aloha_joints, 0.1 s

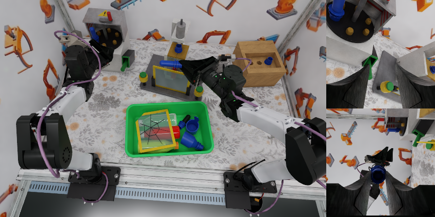R joints 31 84 45 39 -11 91, 360 -21 286, 76 66 1, 0 1 -100, 25. L joints 4 80 48 23 9 -36, 450 290 236, 98 -9 -17, 3 -80 61, 47. Camera -131 35 850, 47 1 -88, 5 -100 1
[0.078, 1.388, 0.845, 0.397, 0.157, -0.631, 0.50, 0.536, 1.462, 0.788, 0.687, -0.195, 1.589, 0.26]

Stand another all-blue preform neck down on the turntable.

[-0.002, 1.236, 0.751, 0.403, 0.151, -0.907, 0.56, 0.536, 1.462, 0.788, 0.687, -0.195, 1.589, 0.13]
